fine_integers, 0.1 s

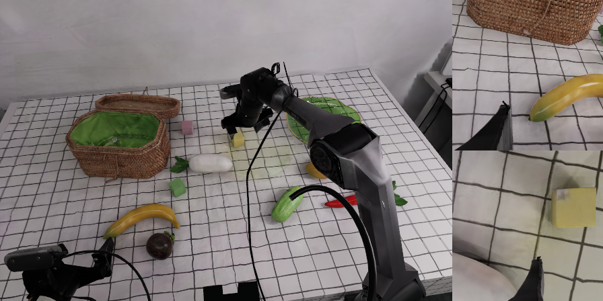R 483 -111 98, 28 6 -96, 20 -98 0, 71. L 169 271 131, 90 -15 -41, -9 -98 17, 99. Camera -112 13 715, 65 -8 -76, -13 -99 -1
48290,-11095,9802,-30647,-3092,-4392,7130,16911,27119,13075,24909,284,15808,9940

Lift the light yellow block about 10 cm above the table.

48878,-10688,9356,-30726,-3080,-4489,7046,16911,27119,13075,24909,284,15808,9940
